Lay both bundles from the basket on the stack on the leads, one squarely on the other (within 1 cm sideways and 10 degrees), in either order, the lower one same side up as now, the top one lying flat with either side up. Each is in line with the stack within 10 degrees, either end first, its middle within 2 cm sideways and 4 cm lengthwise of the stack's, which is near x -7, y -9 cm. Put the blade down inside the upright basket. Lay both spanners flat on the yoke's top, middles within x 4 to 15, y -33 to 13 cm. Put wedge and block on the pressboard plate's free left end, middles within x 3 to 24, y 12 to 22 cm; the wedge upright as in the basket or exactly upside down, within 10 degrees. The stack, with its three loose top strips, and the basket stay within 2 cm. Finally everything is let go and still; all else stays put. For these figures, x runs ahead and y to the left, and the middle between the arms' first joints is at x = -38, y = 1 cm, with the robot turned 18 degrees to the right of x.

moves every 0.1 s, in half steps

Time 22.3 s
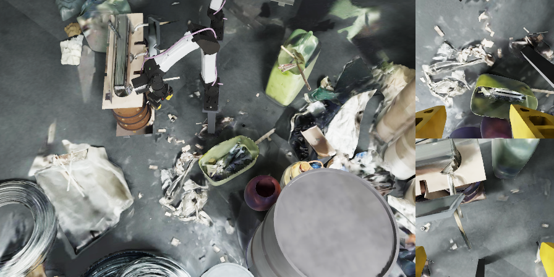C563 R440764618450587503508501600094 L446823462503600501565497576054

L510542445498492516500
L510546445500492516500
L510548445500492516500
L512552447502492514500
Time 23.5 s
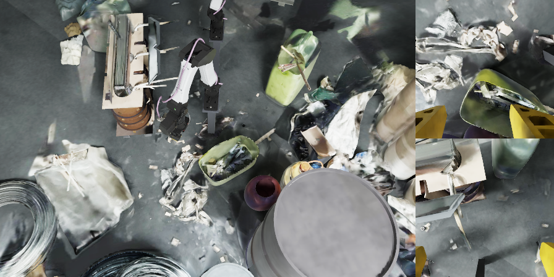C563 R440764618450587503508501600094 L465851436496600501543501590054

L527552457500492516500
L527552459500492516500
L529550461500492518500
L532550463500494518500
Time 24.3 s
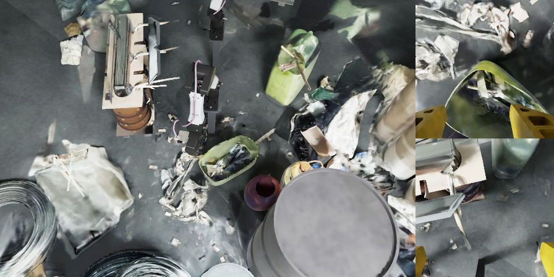C563 R440764618450587503508501600094 L483871426490599503527500596054

L540550468498492516500
L540548466498492516500
L541546462496492516500
L540546464496494516500
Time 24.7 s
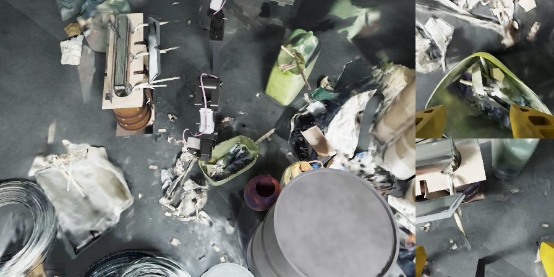C563 R440764618450587503508501600094 L493881423487599504518499598054

L537552472496494514500
L533554478496496514500
L528552481496496514500
L516538482496498514500
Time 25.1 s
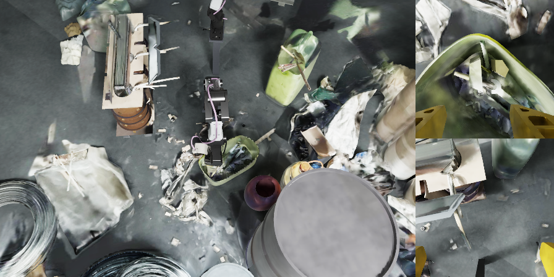C563 R440764618450587503508501600094 L501890422485599504513498599054

L504532482495500511500
L492528485495502511500
L487528488497504510500
L489524493497502510500
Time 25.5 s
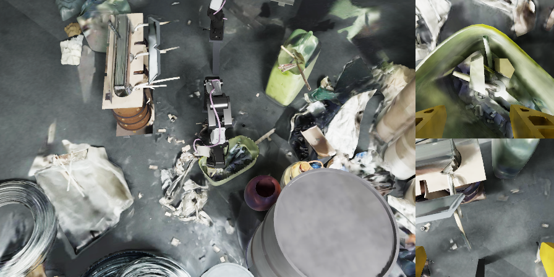C563 R440764618450587503508501600094 L503896421484599503512499599054

L489518491497502510500
L489514491497500510500
L489514491499500510500
L489514493499500510500
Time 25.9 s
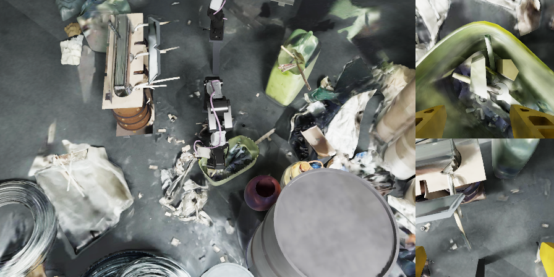C563 R440764618450587503508501600094 L503900420483599502512500599054

L489514495499500510500
L488508497499502510500
L488502497499502510500
L489498495499502510500
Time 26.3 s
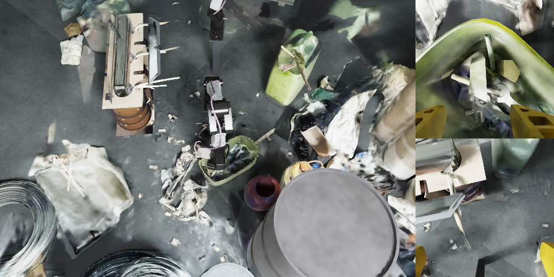C563 R440764618450587503508501600094 L504901420483599502512500599054

L487498494499502510500
L486498496499500508500
L486498498501500508500
L486498500501500508500
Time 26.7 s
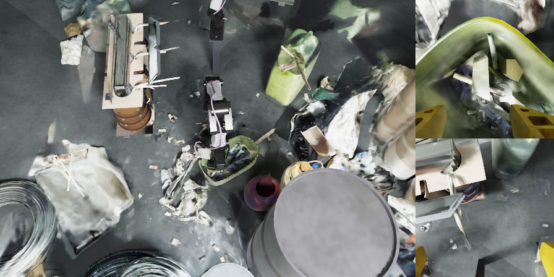C563 R440764618450587503508501600094 L504901419483599501512501599054

L486498500501500508500
L486498500501500508500
L486498500501500508500
L486498502501502508500
L486496502501502508500
L488498503501500508500
L488498503501500508500
L488498503503500508500
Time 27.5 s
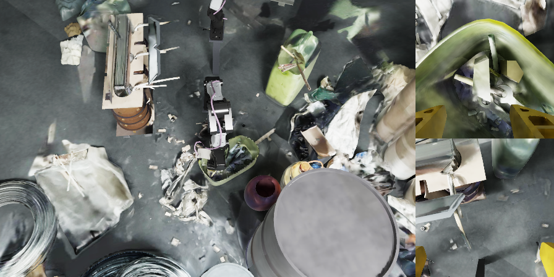C563 R440764618450587503508501600094 L503901419483598501512501599054

L490498503501500506500
L490498503501500506500
L490498503501500506500
L490498503503500506500
L490498503503500506500
L490498503501500506500
L489498505503500506500
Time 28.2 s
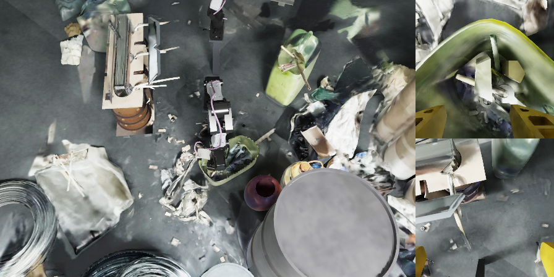C563 R440764618450587503508501600094 L503901419482598500512502599054

L489498507503500506500
L489498507503500506500
L489498507503500506500
L489498507503500506500
L487528507503502506500
L487552507503502506500
L489568505504502504500
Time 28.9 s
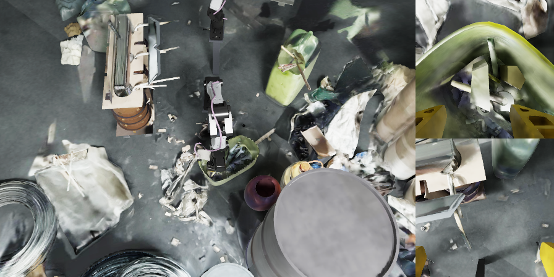C563 R440764618450587503508501600094 L503907420480598503512499599054

L494546501
L495534489
L498526484494502501500
L498530484
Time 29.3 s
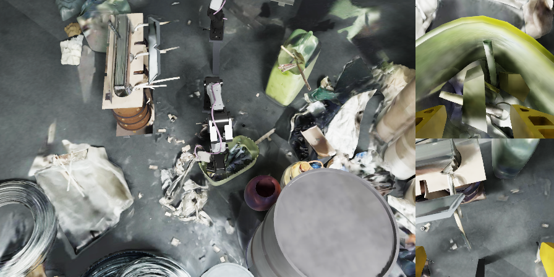C563 R440764618450587503508501600094 L502914420480598503512499599054

L497528492
L496524496
L497520494
L497518492
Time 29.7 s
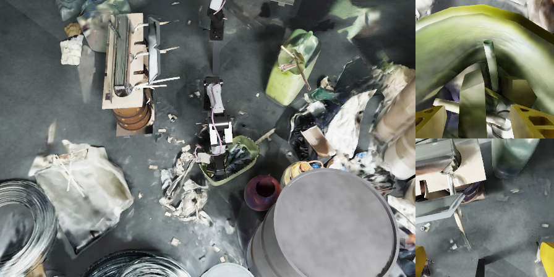C563 R440764618450587503508501600094 L502918421480598503512499599054

L497516492
L497516494
L497512494
L496506496
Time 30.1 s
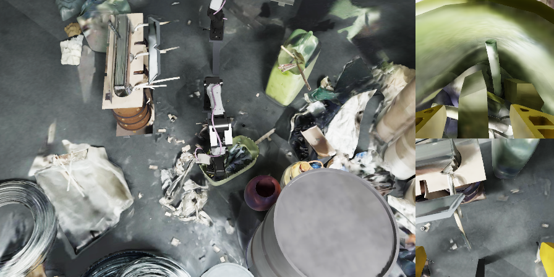C563 R440764618450587503508501600094 L502920420480598503512499599054

L496502496
L496500496
L496500496
L496500496
L496500496
L496500496
L496500496
L496500498
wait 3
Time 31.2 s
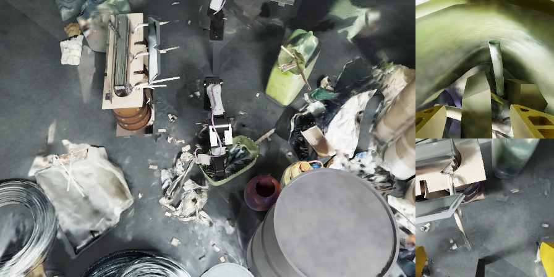C563 R440764618450587503508501600094 L502920420480598502512500599054

L498500500500500502460
L498500500500500500460
L500500500500500500465
L500500502500500500478
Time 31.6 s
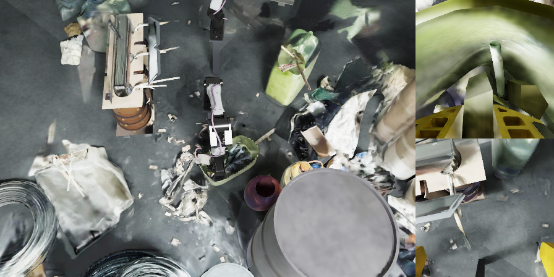C563 R440764618450587503508501600094 L502920420479598502513500599023

L500500502500500500478
L500500502500500500478
L500452502
L500402502
L485360494500492498490
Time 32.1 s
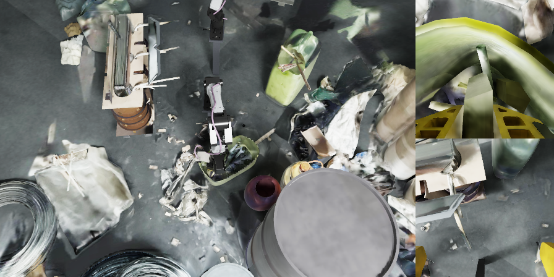C563 R440764618450587503508501600094 L501914423479598505513498599023

L473340473498482498490
L448356462496466496490
L430376478501452494490
L419396503509440495490
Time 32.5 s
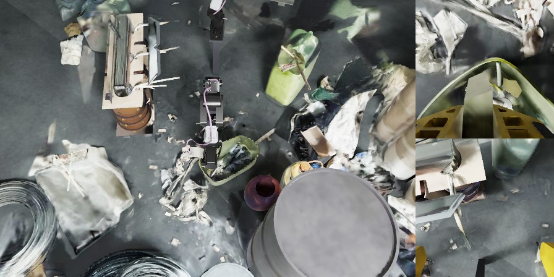C563 R440764618450587503508501600094 L494893417480598499506503600023

L420406513511432493490
L424406509509428491490
L427404506505424491490
L429404508503424490490
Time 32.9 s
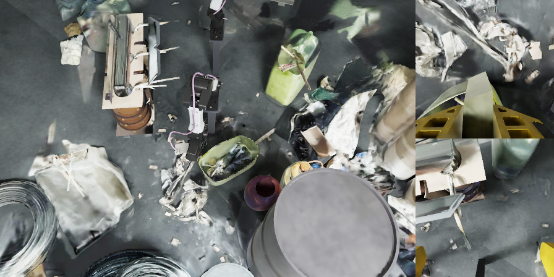C563 R440764618450587503508501600094 L476878420481598498478498597023

L430406514503422490490
L433406523503422490490
L435406527503422490490
L436404531501422490490
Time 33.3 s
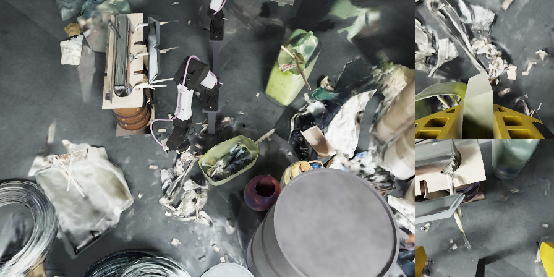C563 R440764618450587503508501600094 L463866425484599496454496589023

L436404529499420492490
L434400529495420493490
L434398529493420493490
L436396533493420495490
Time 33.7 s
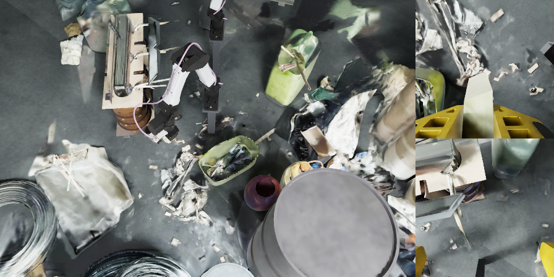C563 R440764618450587503508501600094 L447851435488599494428495569023

L439394537493420495490
L445394542490420497490
L448394546488420497490
L454392553488422497490
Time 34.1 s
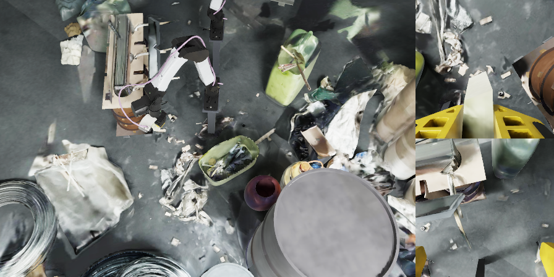C563 R440764618450587503508501600094 L434838445492599491411496546023

L455392555486422498490
L461390560484420500490
L465388562484420500490
L471404557484430500490
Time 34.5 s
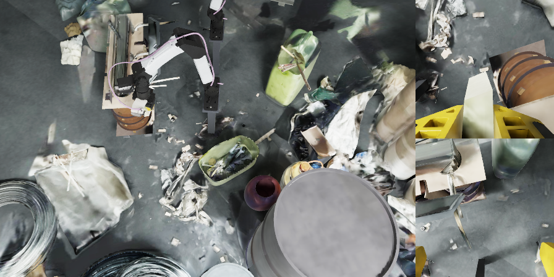C563 R440764618450587503508501600094 L424826457494599488402497522023

L474424549484440500490
L483448544486448496490
L479474540487460494490
L476488534487470494490
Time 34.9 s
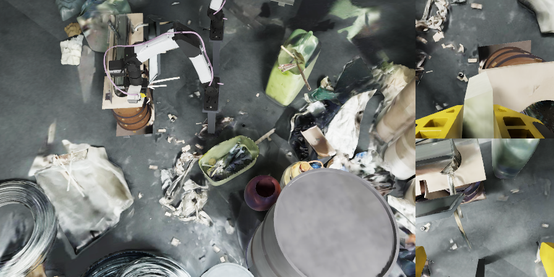C563 R440764618450587503508501600094 L417818470497599486400497501023

L475494523486478496490
L476494513486484498490
L481490506486486500490
L486492496486488502490
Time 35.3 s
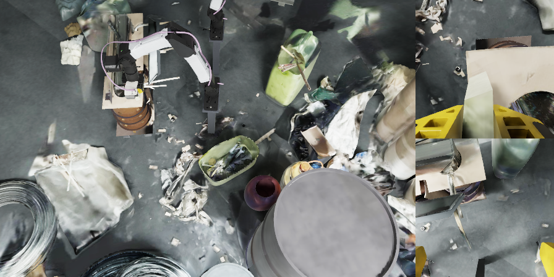C563 R440764618450587503508501600094 L413820476500599486400499496023

L491496491486490502490
L491498487486492502490
L490500485488494503490
L487502486487494505490
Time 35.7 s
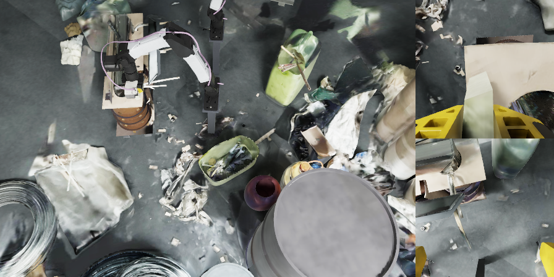C563 R440764618450587503508501600094 L412822478501599486400500495023

L487502486487494505490
L487502488487494505490
L491500487487494505490
L494496483487494505490
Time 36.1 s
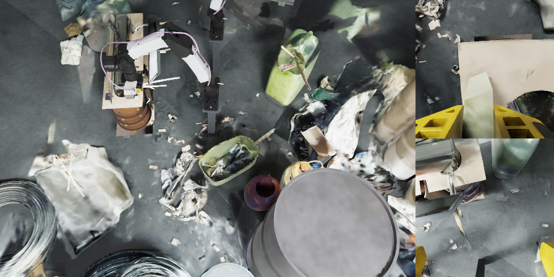C563 R440764618450587503508501600094 L411823479500599486400500494023

L496492481487496505490
L498492480488496503490
L500492480488496501490
L502492480488496501490
L502492480488496501490
L502492480488496501490
L502492480488496501490
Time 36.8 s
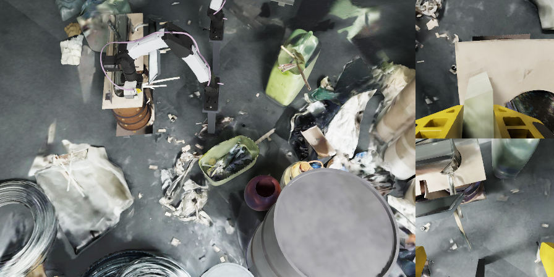C563 R440764618450587503508501600094 L410823479499599485400499494023

L502492480488496501490
L502492482488496501490
L502492486492496501490
L501494492494498501490
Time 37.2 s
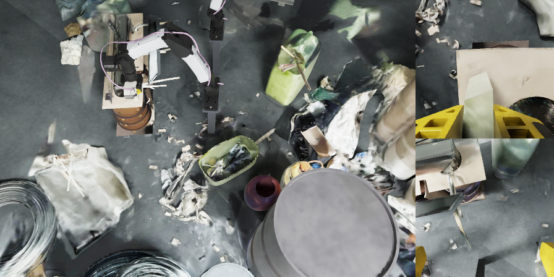C563 R440764618450587503508501600094 L410823477500598481400498493023

L500494496
L500494496
L500494498
L500494498
L500494498
L500494498
L500494498
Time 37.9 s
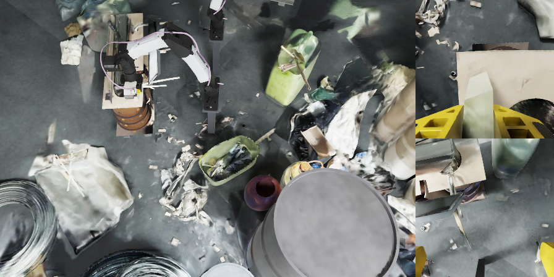C563 R440764618450587503508501600094 L410823477500598480400498493023

L500494498
L500496500
L500496500
L500496500
L502496500
L506506499
L510516497
